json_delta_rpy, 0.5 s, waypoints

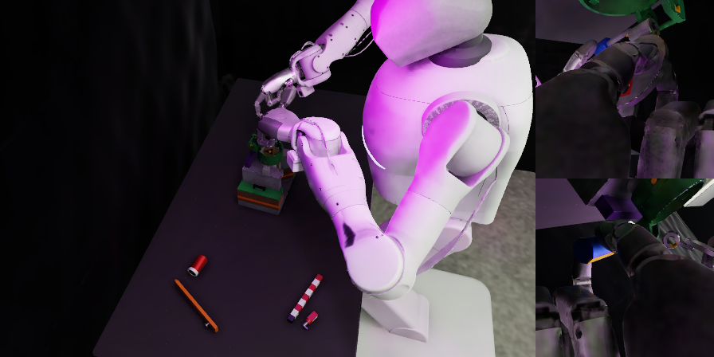R 460 -110 180, 8 61 -79, -99 12 -1, 15, tips -45 -82 197, -44 -104 196, -28 -77 98, -6 -78 91, 12 -85 82. L 429 34 242, 45 -32 -83, 86 -10 51, 4, tips -41 90 190, -42 101 190, -26 79 99, -6 81 93, 13 87 83. Camera 227 890 994, 16 -67 -72, -97 -22 0

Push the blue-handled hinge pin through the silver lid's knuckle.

{"right": {"position": {"x": 5.9, "y": 4.6, "z": -0.6}, "rotation": {"roll": 4.6, "pitch": -5.4, "yaw": -4.3}, "grip": 0.00, "thumb": {"thumb_x": 0.0, "thumb_y": 0.1, "thumb_z": 0.0}}, "left": {"grip": 0.00, "thumb": {"thumb_x": -0.2, "thumb_y": -0.3, "thumb_z": 0.2}}}
